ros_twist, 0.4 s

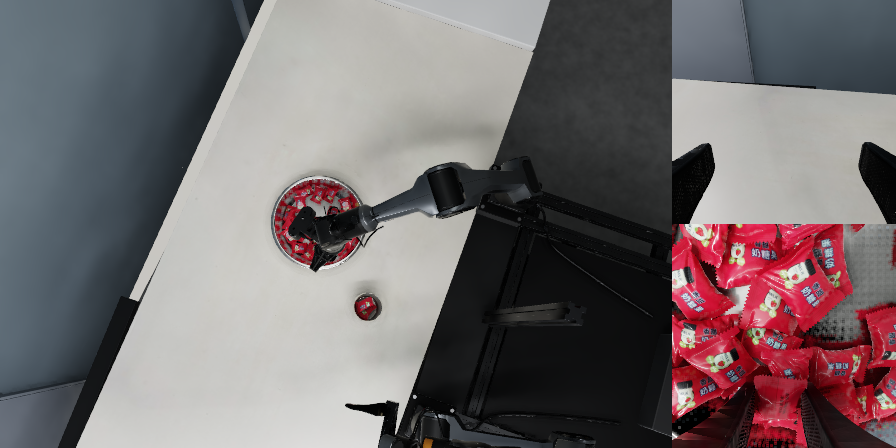R 355 -25 27, -3 -2 -100, -22 -97 3, 31. L 190 335 339, 92 12 -37, 13 -99 -1, 100. Camera 282 164 1463, 6 -16 -98, -93 -35 0

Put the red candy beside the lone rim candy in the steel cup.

right_twist: {linear: {x: 0.004, y: -0.002, z: 0.001}, angular: {x: -0.02, y: 0.00, z: -0.03}}
right_gripper: {position: 0.028}
left_twist: {linear: {x: 0.000, y: 0.000, z: 0.000}, angular: {x: 0.00, y: 0.00, z: 0.00}}
left_gripper: {position: 0.100}
